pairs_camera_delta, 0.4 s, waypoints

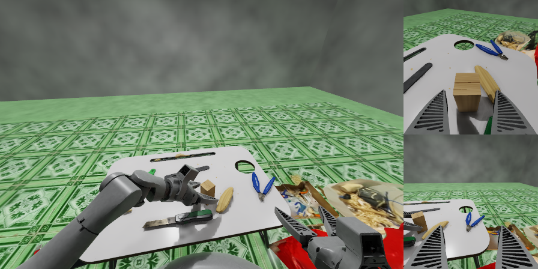R 288 226 483, 0 -17 98, 100 -3 -1, 119. L 22 253 708, 59 31 74, 64 38 -67, 105. Base. Camera 634, 0 -87 -50

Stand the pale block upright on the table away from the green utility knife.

R: position x=+0 y=+0 z=+0 grip=-1 | L: position x=+5 y=-2 z=+8 rotation rx=+0.5 ry=+0.3 rz=-0.2 grip=-12 | base forward=+0 left=+0 turn_left=+0.0
